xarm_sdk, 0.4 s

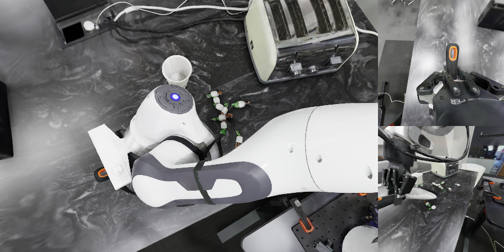R 540 456 158, 1 51 -86, 100 -5 -2, 35. Camera 375 353 955, 20 -12 -97, -52 -86 0
arm.set_servo_cartesian([540.1, 456.0, 158.4, -179.0, -30.6, 86.8])
arm.set_gripper_position(336)

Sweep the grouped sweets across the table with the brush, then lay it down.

arm.set_servo_cartesian([501.6, 525.2, 160.1, -179.3, -29.8, 93.2])
arm.set_gripper_position(0)
